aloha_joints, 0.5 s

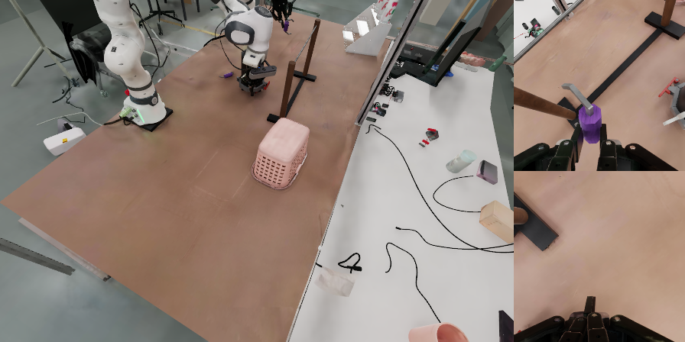R joints 28 6 1 -129 5 130 65, 435 -259 171, -11 2 -99, -62 -78 5, 0. L joints -27 -17 -17 -146 23 157 -20, 414 170 309, 51 -17 -85, -61 -76 -22, 22. Camera 861 -1149 871, -22 54 -81, 89 44 6
[-0.468, -0.295, -0.305, -2.543, 0.403, 2.736, -0.356, 0.24, 0.494, 0.108, 0.020, -2.247, 0.092, 2.266, 1.127, 0.00]

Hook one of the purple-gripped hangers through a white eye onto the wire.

[-0.381, -0.183, -0.263, -2.435, 0.439, 3.128, -0.373, 0.00, 0.494, 0.108, 0.020, -2.247, 0.092, 2.266, 1.127, 0.00]
